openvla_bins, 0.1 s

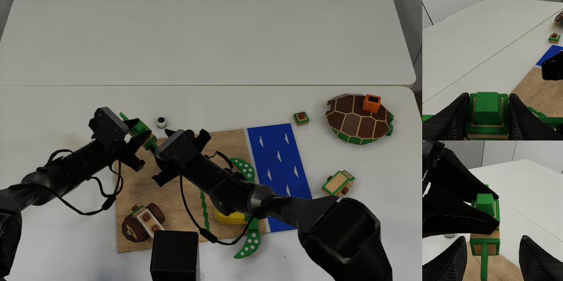R -104 4 1082, -65 -42 63, 69 -67 26, 41. L -152 -23 1106, 58 -42 70, 72 66 -20, 31. Camera 1082, 0 -58 -82

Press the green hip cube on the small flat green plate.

134 128 123 127 127 128 147 128 128 128 128 128 128 0
